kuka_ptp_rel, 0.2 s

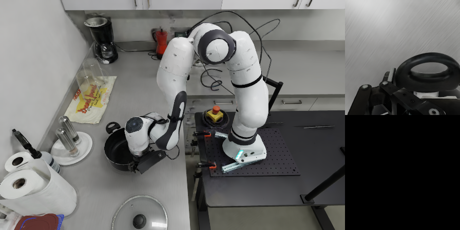R joints -19 28 26 -135 -36 156 90, 485 99 76, -1 -2 -100, 78 62 -2, 88. Camera 349 607 1000, -1 -68 -73, -100 2 0

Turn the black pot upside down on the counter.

PTP_REL {A1 0.02, A2 0.02, A3 0.01, A4 0.03, A5 0.05, A6 0.00, A7 -0.12}
